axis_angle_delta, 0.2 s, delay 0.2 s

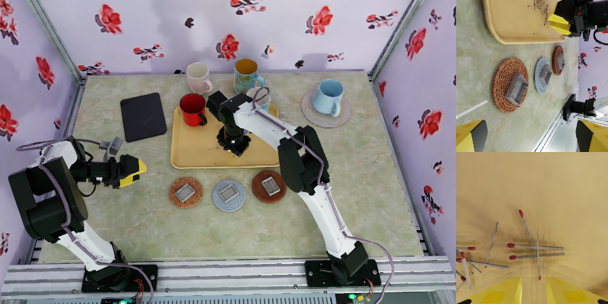R 389 -17 31, 5 -1 -100, -60 -80 -2, 17. L 269 262 117, 19 -86 -47, -6 -49 87, 68. Camera -158 16 955, 51 -1 -86, -2 -100 0

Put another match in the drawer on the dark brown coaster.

right position: -0.2 -0.5 -1.9; rotation: -0.40 0.47 0.79 3.8; gripper: 1.8
left position: 0.0 0.0 0.0; gripper: 6.8
